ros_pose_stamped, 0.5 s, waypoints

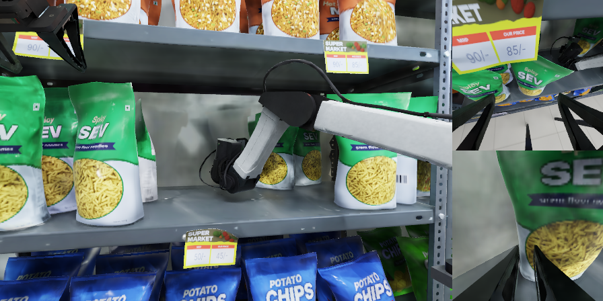R 577 -142 79, 71 -71 5, -71 -70 8, 24. L 199 277 277, 83 -15 -54, -18 -98 0, 97. Camera -150 64 156, 99 -16 -3, -16 -99 0
right_pose: {position: {x: 0.5771, y: -0.1418, z: 0.0792}, orientation: {x: 0.647, y: -0.239, z: 0.658, w: 0.303}}
right_gripper: {position: 0.0245}
left_pose: {position: {x: 0.1986, y: 0.2772, z: 0.2766}, orientation: {x: 0.874, y: -0.078, z: 0.477, w: 0.043}}
left_gripper: {position: 0.0973}

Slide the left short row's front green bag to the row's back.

right_pose: {position: {x: 0.5700, y: -0.1596, z: 0.0985}, orientation: {x: 0.630, y: -0.248, z: 0.678, w: 0.286}}
right_gripper: {position: 0.0031}
left_pose: {position: {x: 0.1987, y: 0.2779, z: 0.2768}, orientation: {x: 0.876, y: -0.077, z: 0.475, w: 0.040}}
left_gripper: {position: 0.0982}
